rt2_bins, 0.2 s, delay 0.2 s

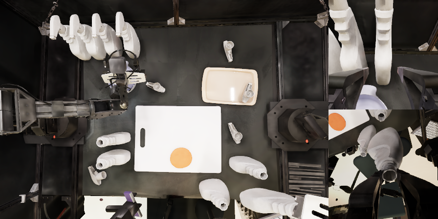R -183 -276 409, -20 10 -98, -36 -93 -2, 20. L 246 176 122, 91 2 -41, 2 -100 1, 49. Camera 2 -16 856, 7 7 -100, 1 -100 -7

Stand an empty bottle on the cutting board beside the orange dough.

0 138 147 123 129 123 129 255 128 128 128 128 128 128 32
